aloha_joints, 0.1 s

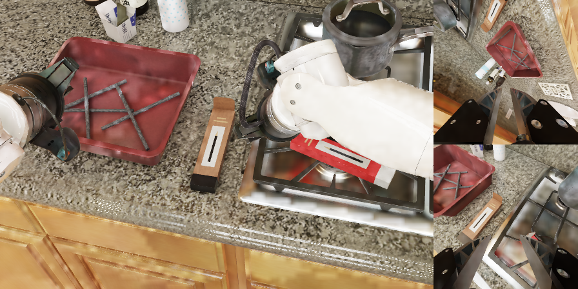R joints 16 -59 -11 -90 140 44 -48, 567 -21 116, 50 20 -84, 42 -91 3, 57. L joints -98 -58 89 -122 -17 2 -27, 502 284 289, 79 8 -61, -46 73 -50, 17. Camera -13 -19 839, 60 9 -79, 6 -100 -7
[-1.714, -1.019, 1.558, -2.132, -0.289, 0.033, -0.473, 0.19, 0.276, -1.030, -0.185, -1.564, 2.450, 0.773, -0.843, 0.66]

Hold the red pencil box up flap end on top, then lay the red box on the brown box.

[-1.714, -1.019, 1.558, -2.132, -0.289, 0.033, -0.473, 0.20, 0.261, -0.916, -0.156, -1.582, 2.241, 0.932, -0.596, 0.65]
